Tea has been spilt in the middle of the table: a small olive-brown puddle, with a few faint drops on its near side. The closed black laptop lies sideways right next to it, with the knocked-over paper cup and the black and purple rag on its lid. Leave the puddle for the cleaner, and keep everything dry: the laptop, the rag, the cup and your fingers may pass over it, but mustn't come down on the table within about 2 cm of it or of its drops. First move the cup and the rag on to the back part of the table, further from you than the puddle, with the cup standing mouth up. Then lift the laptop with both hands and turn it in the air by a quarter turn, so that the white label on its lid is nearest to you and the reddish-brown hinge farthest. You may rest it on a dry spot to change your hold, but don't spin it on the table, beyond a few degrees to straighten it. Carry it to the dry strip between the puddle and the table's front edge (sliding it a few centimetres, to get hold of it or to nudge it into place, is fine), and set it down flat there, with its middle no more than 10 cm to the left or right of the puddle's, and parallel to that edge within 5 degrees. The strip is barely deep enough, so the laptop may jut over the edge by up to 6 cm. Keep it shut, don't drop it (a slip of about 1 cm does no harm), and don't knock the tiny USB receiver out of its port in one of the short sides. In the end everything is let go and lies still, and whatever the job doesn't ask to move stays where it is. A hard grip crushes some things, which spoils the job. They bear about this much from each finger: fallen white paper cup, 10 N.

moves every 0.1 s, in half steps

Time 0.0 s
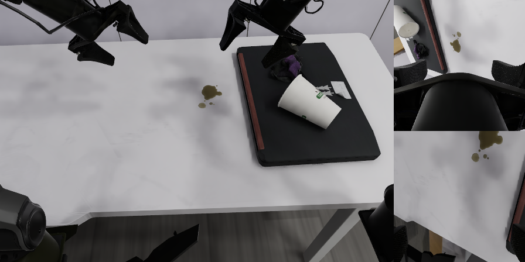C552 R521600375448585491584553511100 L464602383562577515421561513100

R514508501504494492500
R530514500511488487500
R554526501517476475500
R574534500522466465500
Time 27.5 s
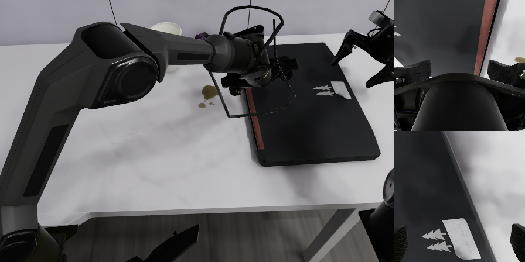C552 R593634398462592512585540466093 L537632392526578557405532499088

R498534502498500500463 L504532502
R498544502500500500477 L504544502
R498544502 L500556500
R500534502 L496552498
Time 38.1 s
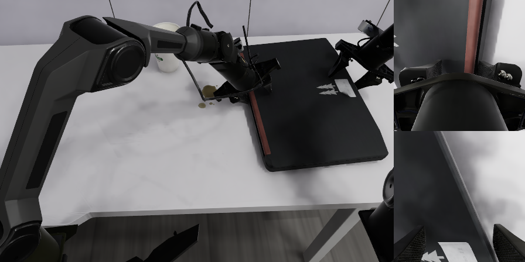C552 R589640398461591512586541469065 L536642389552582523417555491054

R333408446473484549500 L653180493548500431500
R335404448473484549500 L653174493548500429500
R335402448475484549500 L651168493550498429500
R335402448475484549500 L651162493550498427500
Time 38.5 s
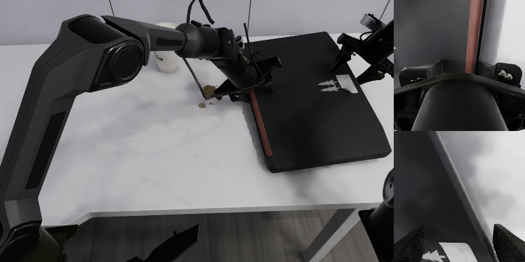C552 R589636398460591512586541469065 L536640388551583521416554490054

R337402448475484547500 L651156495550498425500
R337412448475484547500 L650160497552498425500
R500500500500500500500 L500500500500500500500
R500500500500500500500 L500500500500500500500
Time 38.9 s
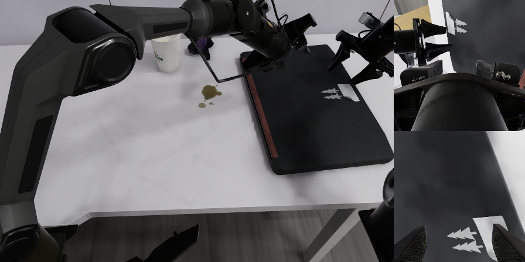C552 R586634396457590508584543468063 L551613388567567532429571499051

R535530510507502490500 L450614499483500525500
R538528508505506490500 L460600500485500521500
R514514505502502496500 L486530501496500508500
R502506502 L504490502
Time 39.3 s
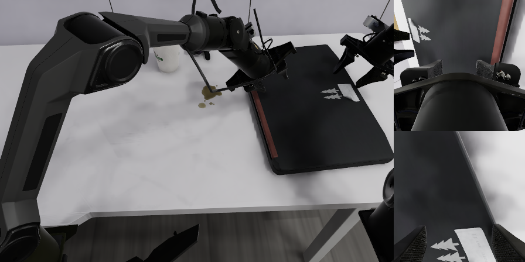C552 R591637398461591511586541468063 L544630387558578525421561492051

R502506500 L506484504
R502504502 L506484504
R502504502 L506486504
R502504502 L504488502
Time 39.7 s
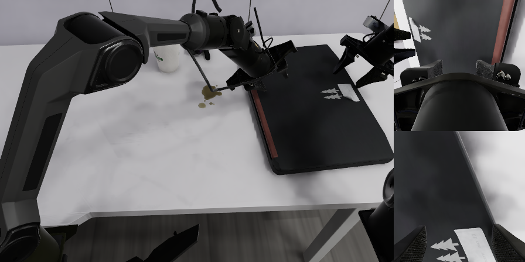C552 R591637397461591511586541468063 L544629388558577525421561493051

R500504502 L504490500
L504494500
L504494498
L502494498
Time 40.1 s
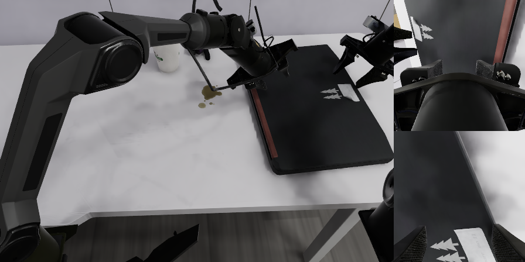C552 R591637397461591511586541468063 L545628388558577526422562493051

hold
hold
hold
hold
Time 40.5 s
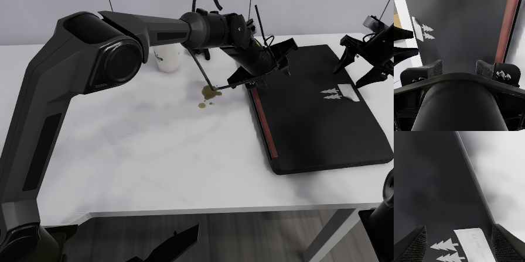C552 R591637398461591511586541468063 L545628388559577526422562493051

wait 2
R511496491500498496504 L474510494498500506500
R523490483498496494500 L450520491495498512500
R529496486498496494500 L438534492495498512500
R535498492 L438544496498498508500
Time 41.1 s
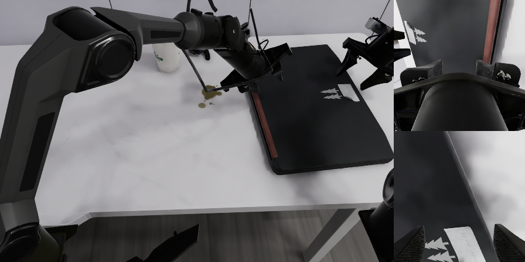C552 R594638396464593509587538469066 L539630385555580524419558493051

R524508497 L456552503
R512518501 L477554509
R504516502 L493546510
R500514504 L502546508
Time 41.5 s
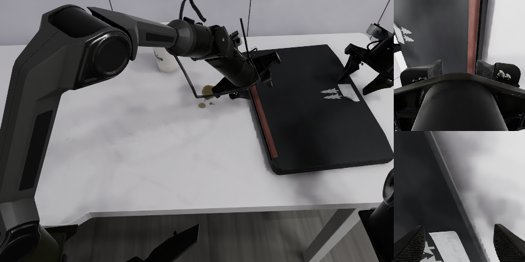C552 R596642395464593508588537469066 L536635386555580525419558493051

R498506502 L498542504
L496532502
R496494502 L496522502
R496492502 L496518502
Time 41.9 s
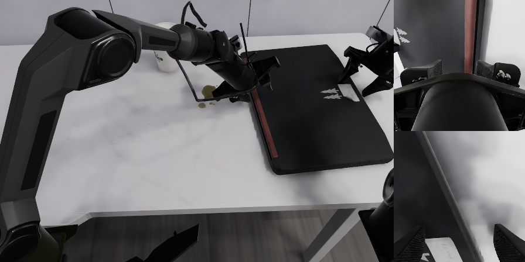C552 R596644396465593509588536469066 L536638386555580525419558493051

R496490502 L496518502
R496492502 L496518502
R498492500 L496516500
R498494500 L496512500
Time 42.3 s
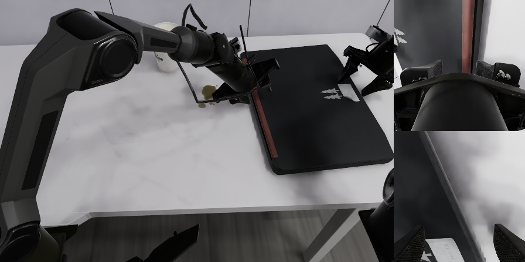C552 R596643396464593509588537469066 L536639386555580525419558492051

R500494500 L496506502
R500494500 L498504502
R500494500
hold
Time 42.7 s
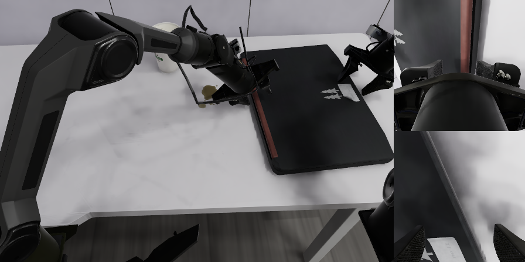C552 R596643396464593510588537470066 L536640386554580525419558492051

hold
hold
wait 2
R502506500500498500500 L504504500
R502510502 L508510500500498498500
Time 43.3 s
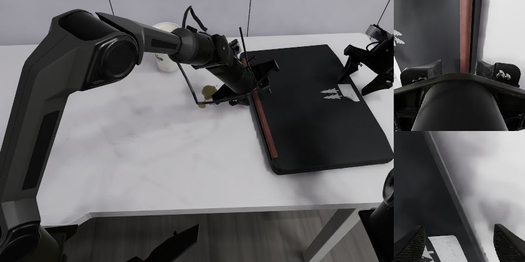C552 R595643396464593510588537470066 L535641386554580525419558492051

R500512502 L508512500
R500516502 L508510502
R496518500 L512506501
R494520502 L514504499
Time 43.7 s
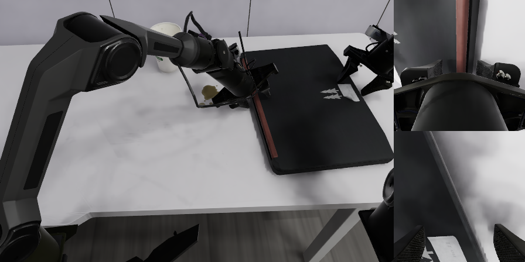C552 R595643396463593509588538471066 L536643386554580525419558490051

R490520501 L518500501
R488522499 L522496501
R486520499 L522498501
R486520499 L520498499
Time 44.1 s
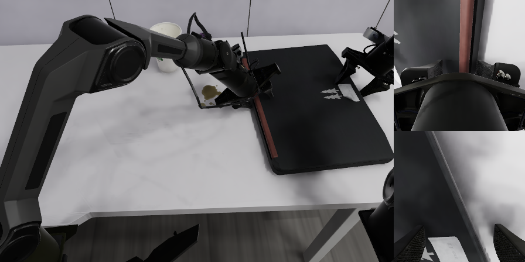C552 R594644395463592509587538470066 L538644387555580525419558490051

R486518501 L518498497
R484516499 L518498497
R474516494496498504500 L522490495502504498500
R465518488494498508500 L529482492502504496500
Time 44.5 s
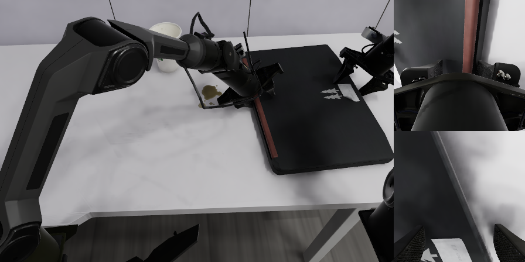C552 R593644396463592510588538471066 L539644388555580526419558490051

R449516479487496511500 L541468488504504492500
R436514470483494515500 L557452485507504488500
R418506461479494521500 L577420484513504481500
R397496454474490529500 L597388484518504473500
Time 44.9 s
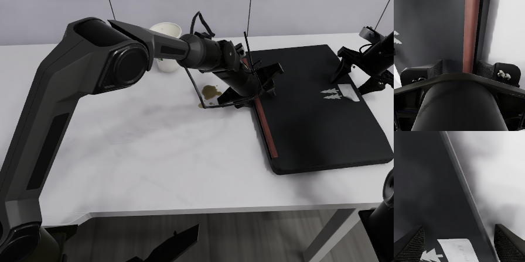C552 R592644396462592510587539471067 L539644388554580526419558490052

R379486447472490532500 L613352485524504465500
R361476440468488538500 L631316486529504458500
R351470439468486540500 L641288486533504450500
R343460439465486544500 L649258487537502444500
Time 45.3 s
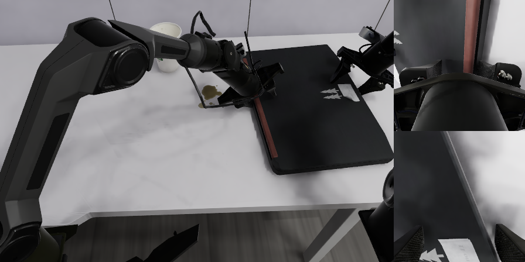C552 R591644396462592510587539471069 L539644388554580526419558490053

R343458441467486544500 L649246489541502442500
R345454443469486544500 L651234491542500438500
R345452443469486544500 L649226493544500438500
R345448443469486544500 L649216493544500436500
R345446443469486544500 L649214493544500436500
R343444443469486544500 L649212493544500436500
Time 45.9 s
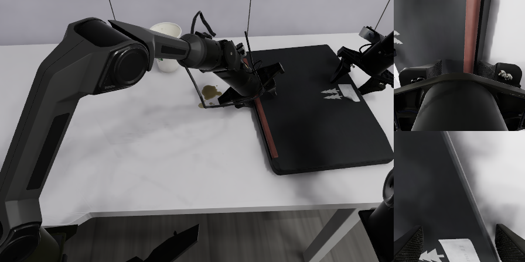C552 R592644396462592510587539470069 L539643387554580525419558490054

R343440443469484544500 L647208493544500436500
R343436443469484544500 L647204493544500436500
R341436443469484546500 L645204492544500436500
R341434445471484546500 L645200492544500436500
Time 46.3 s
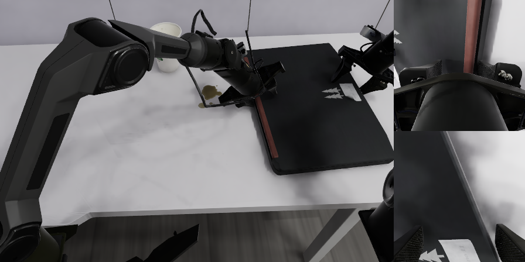C552 R592643395463592509588538470069 L540643387554580525419558490054

R341438447471484546500 L645202492546500437500
R341440447471484546500 L645204492546500435500
R341442447471486546500 L645204492546500435500
R341442447471486546500 L645206492546500435500
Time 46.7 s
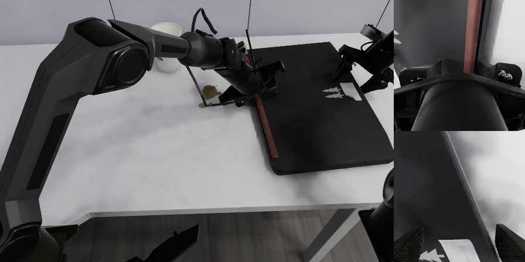C552 R592642395463592510588538470069 L540642387554580525419558490054

R341444447471486546500 L645206492546498435500
R341444447471486546500 L645206492546500435500
R341444447471486546500 L645206492546498435500
R341444447471486546500 L645206492546500435500
R341442447471486546500 L645202492546498435500
R341442449471486546500 L643200492546500435500
R343440449471486546500 L643196492546498435500
R343438449471486546500 L643192492546500433500
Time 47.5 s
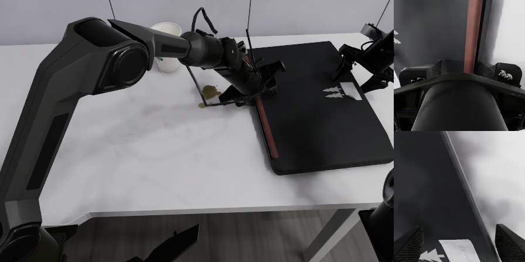C552 R592642395463592510588538470069 L540642387554580525419558490054

R343436449471486546500 L643186492546500433500
R343434449471486546500 L641182492548500433500
R343432451471486546500 L641178494548498431500
R344432453473486547500 L641172494548498431500
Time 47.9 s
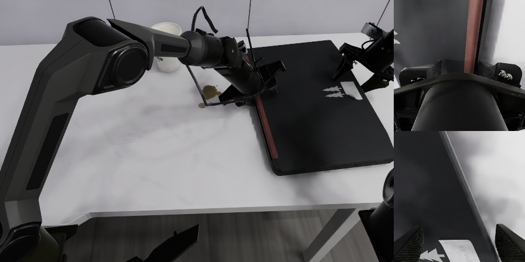C552 R592640395463592509588538470069 L540642387554581525419557490054

R344434453473486545500 L641170494548498431500
R344434453473486545500 L641168494548500429500
R346436453473486545500 L641168494550500429500
R346438455473486545500 L641168494550500429500
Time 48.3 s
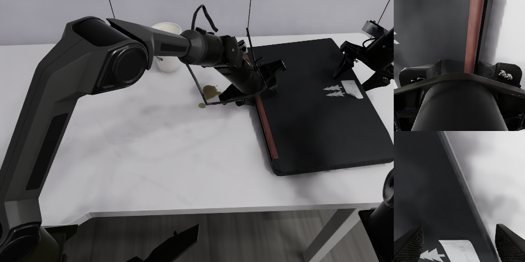C552 R592639395463593509588538470069 L540641387554581524419557489054

R346440455473486545500 L640168496550498429500
R346442455473486545500 L640168496550498429500
R346442455473486545500 L640168496550498429500
R346442455475486545500 L641170494550500429500
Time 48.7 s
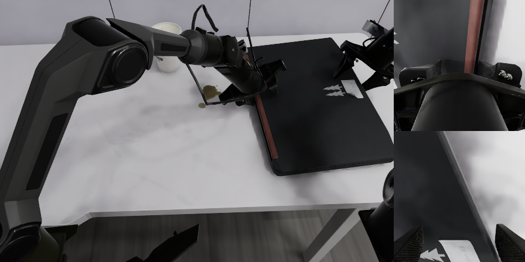C552 R592639395463592509587538470069 L540641387554581525419557489054

R346444455475486545500 L641170494550500429500
R346444455475486545500 L638170496550500429500
R346444455473486545500 L638170496550498429500
R346444455475486545500 L638170496550498429500
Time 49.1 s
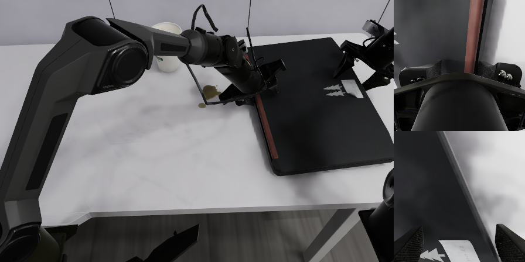C552 R592639395463592509587538470069 L540641387554581524419557489054

R345444451473486547500 L643198494546498433500
R343446447473484547500 L645226492542498436500
R343446445471484546500 L643228490542498436500
R341448443471486548500 L641228490542498436500
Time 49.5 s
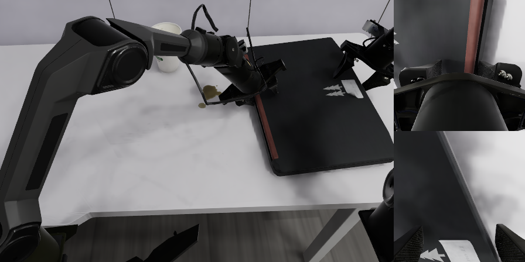C552 R592639395463592509588538470069 L540641387554581524419557489054

R339448439471486548500 L639230488542498438500
R338450432471486550500 L637232486542498438500
R336452430469486552500 L635234484542498440500
R336454428469486554500 L633234484542498440500
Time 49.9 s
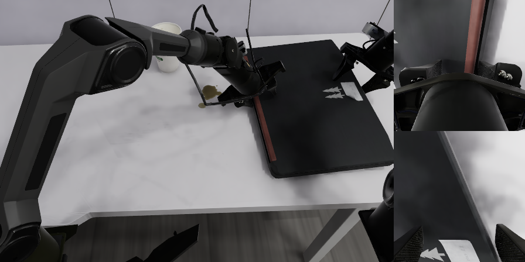C552 R591639393462592508587539469069 L538641385552582524418556488054

R336452430469486554500 L633234484542498440500
R338448428469486554500 L635234484542498440500
R340444431469486554500 L637234486542498438500
R342442433469486554500 L639232488542498438500
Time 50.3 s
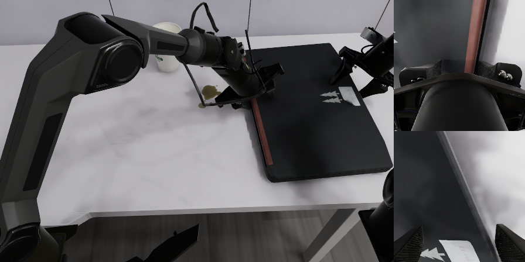C552 R589640390459591506586541469069 L537641383550584523416553488054

R344440435469486556500 L643232490542498436500
R345438437469486554500 L645234492542498436500
R347436439469486554500 L645236494544498436500
R347436439469486554500 L646238497544498434500
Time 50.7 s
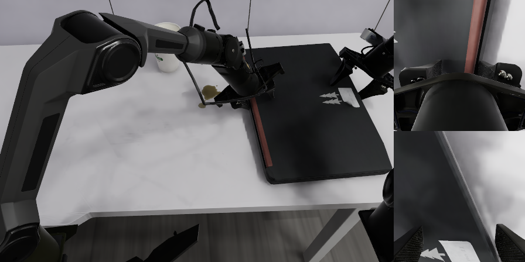C552 R588640389457590505585543469069 L536640382548585522415552487054

R347438441469486552500 L646240499544498434500
R349438441469486552500 L648240501544498432500
R349438443471488550500 L648242501544498432500
R349438443471488550500 L648242503544498432500
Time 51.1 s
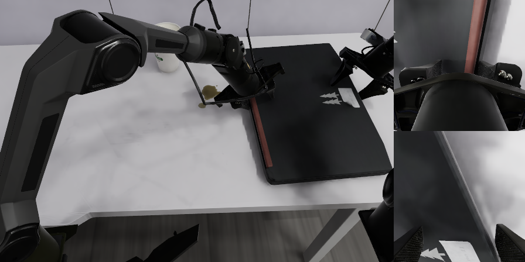C552 R588640389456590505585543469069 L536639382548585522415551487054

R349440443471488550500 L648242503544498432500
R351438447471488550500 L648242503544498432500
R351438447471488550500 L648240503544498432500
R351438447471488550500 L648240503546498433500
R351440445471488550500 L648240503546498433500
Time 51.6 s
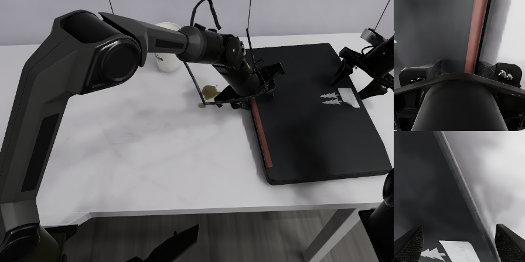C552 R588640389456590505585543469069 L536640381547585522415551486054

R349440443469488550500 L650242505544498430500
R349438443469486550500 L650244507542496430500
R349440441469488548500 L650242507542496430500
R347442439467488546500 L652238505542494428500
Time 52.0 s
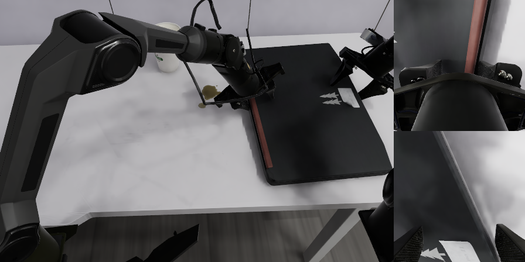C552 R588640389456590505585543469069 L536640381547585522415551486054

R345442437467488544500 L652234503540494428500
R345444437468490540500 L650232503540492428500
R346446433468490538500 L648230501540492428500
R348450431468490538500 L648228501540492426500
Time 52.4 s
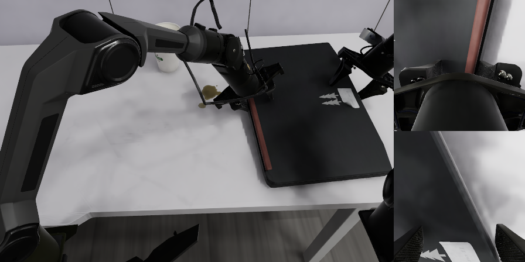C552 R587639388458591505586541468069 L535640380546586520415550482054

R348452429468490538500 L648226499542494426500
R350454429466490538500 L650226499542494426500
R354454431468490538500 L650224501542492424500
R356456431468492536500 L652222503544492424500
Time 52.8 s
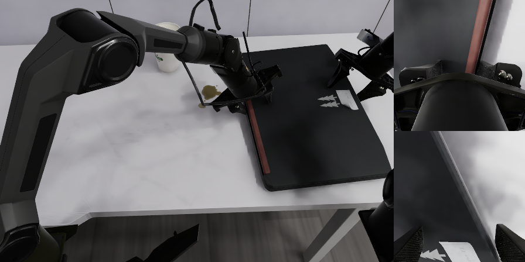C552 R586639386460592504587539468069 L534640378545588519415548479054

R358456436468492538500 L654220507546494425500
R359458438468492538500 L656220511546494425500
R361458440468492540500 L657218515549494423500
R363458442470492540500 L659218515551494423500
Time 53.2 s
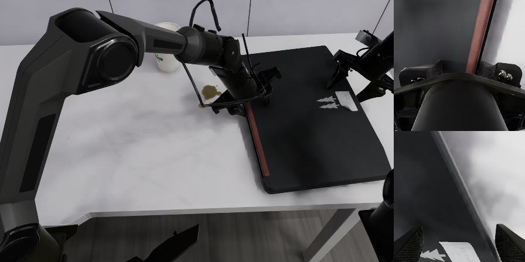C552 R585639385461592503587538469070 L533641377544588518414547478054

R363458442470494540500 L659216517551494423500
R363458444470494540500 L659216517551494423500
R365458444470494540500 L659216519551496421500
R363458444470494540500 L659216519551496421500
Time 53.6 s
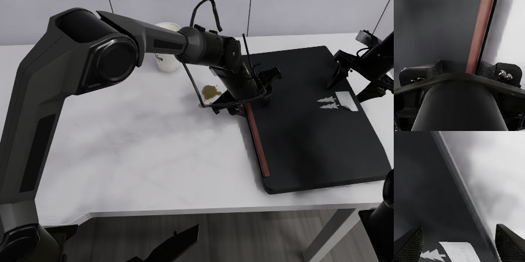C552 R585639385461592503587538469070 L533641377543588518414546478054

R363458444470494540500 L659216519551496421500
R363458446470494540500 L657216521551494421500
R363456446470494540500 L657216521551494421500
R363456446468494540500 L659216521549494421500
R363458444467494542500 L659216521549494421500
R363458444465494544500 L661216521547494423500
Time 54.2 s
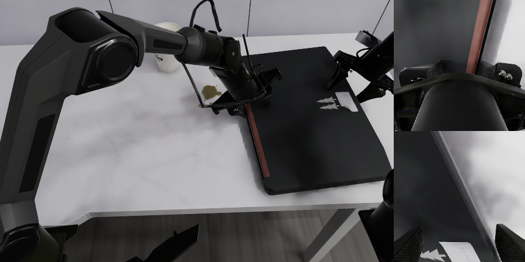C552 R585639384461592503587538469070 L533641376543588517414546478054

R361458444463494544500 L661216521545494422500
R361458444461494546500 L663218520542494424500
R359458446459494548500 L663222522540494424500
R361456446457494548500 L663224522540494424500
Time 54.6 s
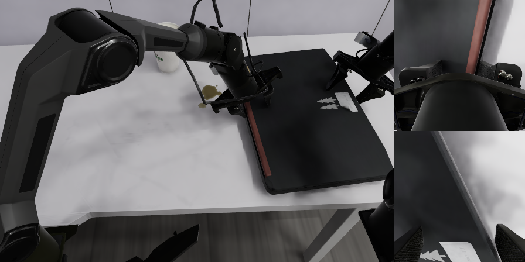C552 R585639384460592501587538468070 L533640376542590514413544477054

R361454446457494548500 L665228522540494424500
R361452446459494548500 L665232524542494424500
R361450446459496546500 L665234524542494424500
R361450444461496546500 L665236524545494422500
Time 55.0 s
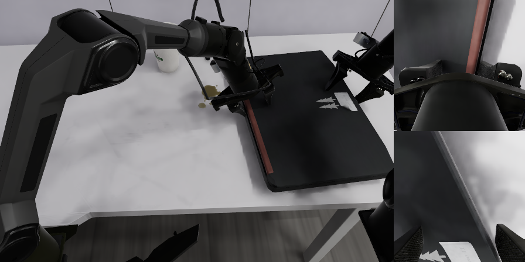C552 R584640385459591498586539468070 L533639375540591511412542476054

R361448444461496546500 L663238524545492422500
R361448444461496544500 L665240524545492422500
R361448444463496544500 L665240524547492421500
R361448444463496544500 L665240524547492421500
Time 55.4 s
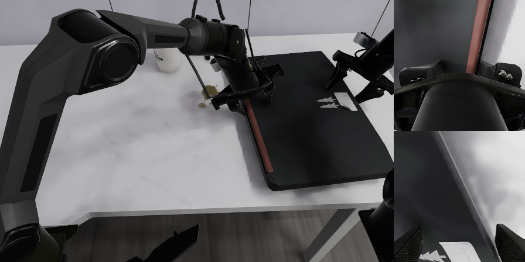C552 R584640385458591498586539467070 L533638375539591510412541475054

R361450444463496544500 L665242524547492421500
R361450444463496544500 L665242524547492421500
R361450444463496544500 L665242524547492421500
R361448444463496544500 L665242524547492421500
R361448444463496544500 L665242524547492421500
R361448444463496544500 L665240524547494421500
R361446442463498544500 L665236522547494421500
R361444440463502544500 L663236520547498423500
R361444438465506544500 L663236518545502422500
R364442436465510544500 L663240514544508424500
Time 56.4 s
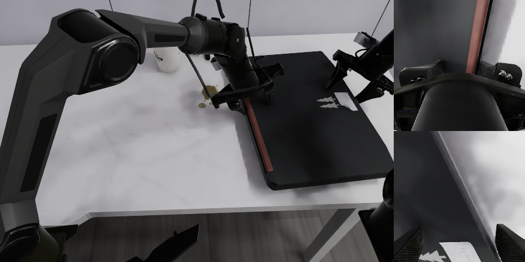C552 R584639384458591498586539465070 L533637375540591509411541478054

R366442436467516544500 L664244512542510426500
R365444438469520544500 L664254508540514428500
R365446440471522544500 L664262502538516430500
R365446444473524545500 L665272494538518430500
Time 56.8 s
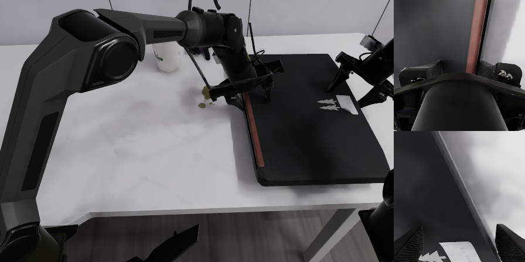C552 R584639381458591502582539457070 L532636377540592504409540487054

R367446446475524545500 L665280486534520432500
R367448448475524545500 L667286480532520432500
R369448452477524545500 L668290472530520434500
R368448456477520545500 L668294466530516436500
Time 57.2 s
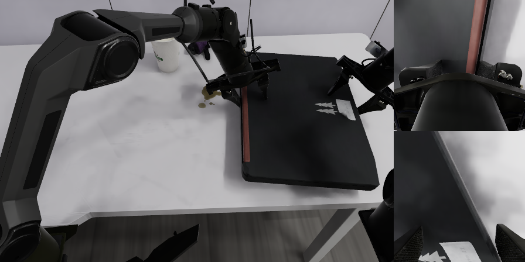C552 R583638377459591508576539448070 L531636379540591501409540499054

R370448460477518545500 L671298458528514436500
R374448465477514545500 L673298454526510435500
R376448467479510545500 L673300450524508435500
R376448471479508545500 L675300448522506435500
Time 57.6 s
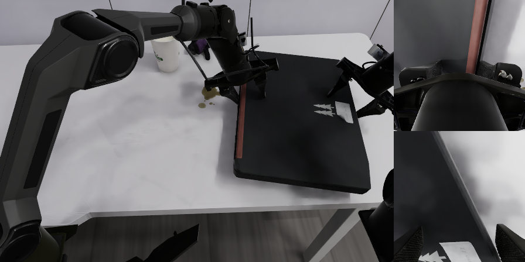C552 R582638375459591511573539444070 L530636380540591501409540504054

R377448475479506545500 L675300446520506435500
R379448475479504545500 L676300444520504435500
R379448475479504545500 L678300444520504435500
R379448475479502545500 L678302444518504435500
